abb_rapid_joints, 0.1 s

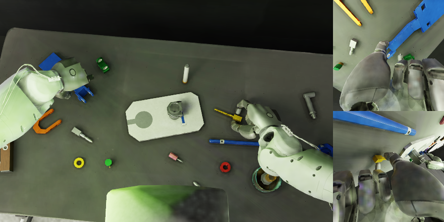R joints 70 -57 -19 92 -73 -25 -19, 460 -216 18, 19 42 -89, -89 46 2, 26, tips -50 -73 198, -47 -106 197, -29 -73 101, -9 -77 96, 10 -85 87. L joints 96 -43 -38 64 -122 -9 18, 553 282 57, 22 25 -94, 73 -68 -1, 52, tips -50 67 198, -50 129 198, -23 80 98, -2 81 92, 15 86 84. Camera 175 2 1053, 28 0 -96, 0 -100 0
T_ROB_R: MoveAbsJ [70.1,-56.8,-18.5,92.2,-72.5,-25.4,-18.7], vmax, fine, tool0;
T_ROB_R: g_MoveTo 26.2;
T_ROB_R: Set_thumb [-49.7,-73.2,198.3];
T_ROB_R: Set_index [-47.3,-106.0,197.0];
T_ROB_R: Set_middle [-29.1,-73.4,100.8];
T_ROB_R: Set_ring [-9.0,-76.8,96.0];
T_ROB_R: Set_little [10.5,-84.7,87.1];
T_ROB_L: MoveAbsJ [96.0,-42.5,-37.5,63.9,-122.2,-8.5,17.6], vmax, fine, tool0;
T_ROB_L: g_MoveTo 52.2;
T_ROB_L: Set_thumb [-49.9,66.5,198.2];
T_ROB_L: Set_index [-50.1,129.2,197.7];
T_ROB_L: Set_middle [-23.2,80.1,98.1];
T_ROB_L: Set_ring [-2.2,81.1,92.5];
T_ROB_L: Set_little [14.9,85.8,84.0];

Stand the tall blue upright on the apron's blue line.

T_ROB_R: MoveAbsJ [72.2,-60.1,-18.3,95.9,-72.9,-23.6,-19.6], vmax, fine, tool0;
T_ROB_R: g_MoveTo 28.4;
T_ROB_R: Set_index [-47.1,-105.4,196.7];
T_ROB_L: MoveAbsJ [92.4,-40.2,-37.4,59.2,-121.7,-11.1,17.4], vmax, fine, tool0;
T_ROB_L: g_MoveTo 38.2;
T_ROB_L: Set_thumb [-46.8,73.3,196.8];
T_ROB_L: Set_index [-47.1,121.2,196.5];
